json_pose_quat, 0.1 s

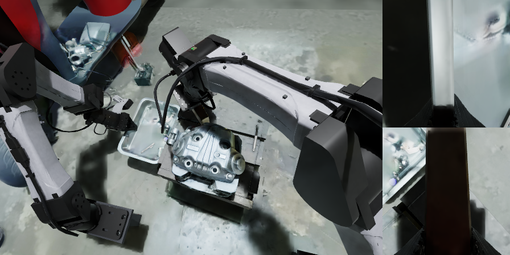R 364 100 378, 29 22 -93, 63 -77 2, 30. L 335 371 171, 20 -43 -88, -9 -90 42, 10. Camera 56 -19 849, 41 20 -89, 21 -97 -12
{"right": {"position": [0.364, 0.100, 0.378], "rotation": [0.056, -0.924, -0.332, -0.179], "gripper": 0.030}, "left": {"position": [0.335, 0.371, 0.171], "rotation": [0.219, 0.970, -0.020, 0.107], "gripper": 0.010}}

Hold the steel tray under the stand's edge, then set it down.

{"right": {"position": [0.362, 0.097, 0.370], "rotation": [0.076, -0.902, -0.384, -0.184], "gripper": 0.000}, "left": {"position": [0.343, 0.389, 0.144], "rotation": [0.222, 0.969, -0.022, 0.108], "gripper": 0.000}}
